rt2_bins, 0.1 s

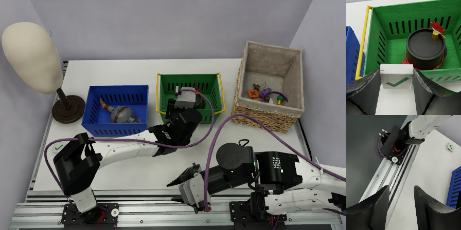R -5 4 319, -22 91 -35, 85 36 39, 34. L 341 -20 203, 98 -1 -21, -3 -99 -11, 42. Camera -162 3 941, 53 0 -85, -1 -100 0

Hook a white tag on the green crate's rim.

0 128 128 128 128 128 128 164 130 122 126 127 123 128 255
